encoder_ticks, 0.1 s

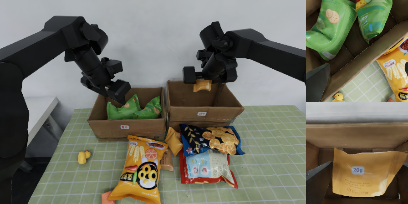R joints 17 135 130 -55 10 14, 557 -156 227, 52 -2 -85, 1 -100 2, 74. L joints -9 128 128 -81 12 25, 453 187 238, 12 -23 -97, -59 -80 12, 86. Camera 77 47 570, 73 1 -68, -1 -100 -2
2243,3581,3522,1425,2160,2207,74,1942,3509,3508,1127,2188,2338,86

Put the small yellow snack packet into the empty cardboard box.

2227,3756,3545,1488,2129,2204,72,1942,3509,3508,1127,2188,2338,86
